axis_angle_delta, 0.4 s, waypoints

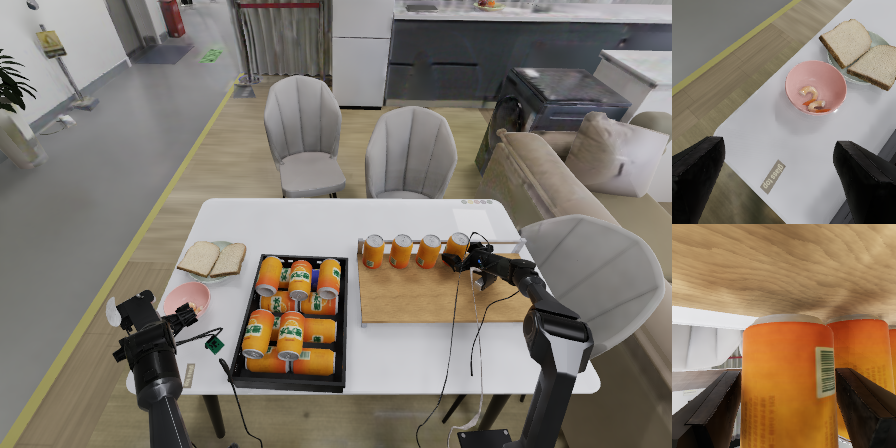R 577 -308 110, 73 48 -49, -56 83 -1, 66. L 241 464 229, 50 43 -75, 65 -76 -1, 83. Camera -82 75 895, 70 0 -71, 1 -100 1

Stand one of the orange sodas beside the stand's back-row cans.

right position: -0.2 -0.2 -0.8; rotation: -0.59 -0.77 0.25 0.1; gripper: 2.5
